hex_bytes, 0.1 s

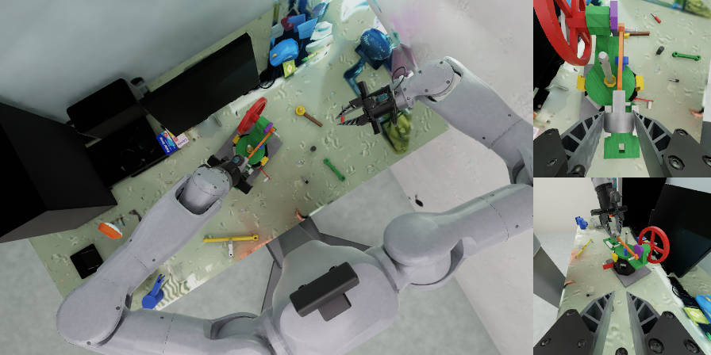R 205 905 197, -78 57 -25, -30 0 95, 14. L -75 988 72, 28 91 32, 78 -2 -62, 36. Camera 1154, 0 100 4, 100 0 0

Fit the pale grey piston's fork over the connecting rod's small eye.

800800800800800800D607FF80A8057FC8097FDFFF
